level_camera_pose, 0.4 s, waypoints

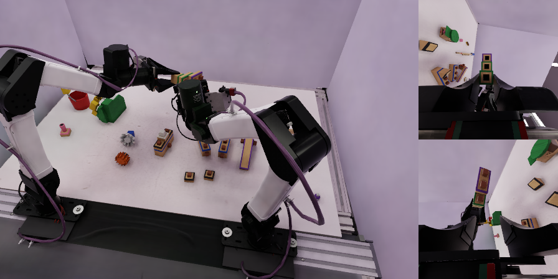R -80 510 708, -7 20 98, 22 96 -18, 61. L -112 498 788, 84 19 50, 12 -98 16, 31. Camera 727, 0 71 70, 100 0 0
R480627427493520598522596482061 L472625447584519550512402516031

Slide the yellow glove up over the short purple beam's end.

R479624431502518598494598482061 L472625447584518550512402516019
